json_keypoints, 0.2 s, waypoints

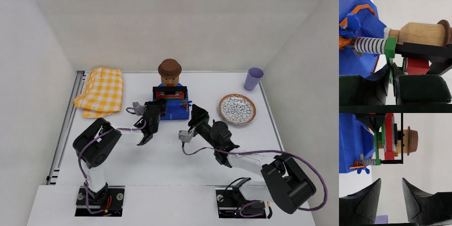R 337 -102 195, 76 65 -6, 8 0 100, 41. L 434 31 143, 98 -8 -18, 18 -1 98, 8. Camera -139 -17 935, 53 2 -85, 1 -100 -2
{"right": {"points": [246.2, -179.9, 202.0, 334.4, -101.7, 164.3, 339.3, -101.6, 225.0]}, "left": {"points": [316.5, 40.1, 164.0, 436.7, 30.8, 156.4, 431.7, 30.9, 128.9]}}

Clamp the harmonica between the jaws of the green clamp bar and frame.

{"right": {"points": [246.1, -179.5, 201.4, 334.6, -101.6, 163.7, 339.3, -101.4, 224.7]}, "left": {"points": [325.3, 39.3, 168.7, 445.2, 28.8, 159.3, 440.2, 29.0, 133.4]}}
